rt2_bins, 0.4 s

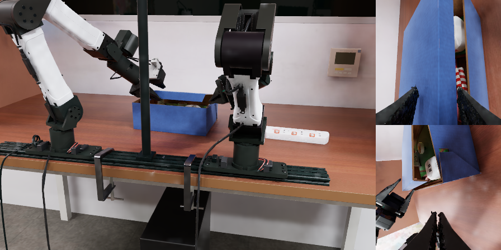R 205 -138 134, 46 73 -51, -27 -43 -86, 0. L 280 53 135, 49 -62 -61, -73 9 -67, 44. Camera -749 -257 367, 93 19 -31, 20 -98 1

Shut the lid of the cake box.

0 128 128 129 128 127 130 255 130 127 130 127 125 128 185
